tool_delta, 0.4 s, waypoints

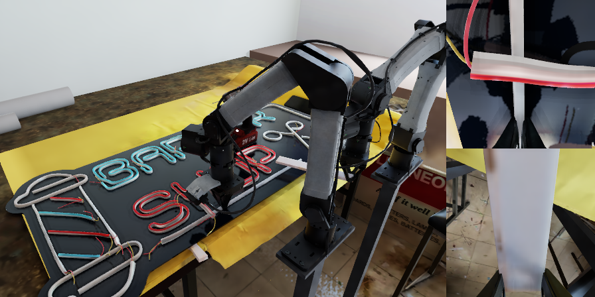R 366 505 685, 4 100 0, 45 -2 89, 30. L 0 537 599, 3 100 -2, -66 4 75, 6. Camera 571, 0 52 85, 100 0 0

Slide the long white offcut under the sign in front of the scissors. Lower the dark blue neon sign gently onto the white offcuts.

R407498504505503548470 L501502495499500500494
